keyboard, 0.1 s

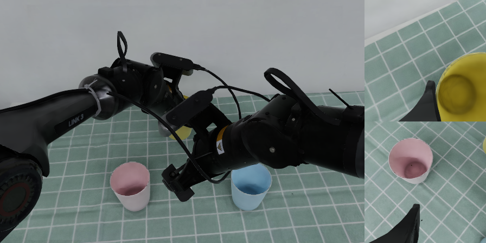R 2 426 299, -40 84 38, 70 1 72, 99. L -24 472 462, 24 83 50, 90 0 -44, 72. Camera 575, -3 73 68, 100 4 0

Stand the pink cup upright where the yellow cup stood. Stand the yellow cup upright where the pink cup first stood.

R> d27 r2 s7 e2 L> d18 f6 s4 e2 x14
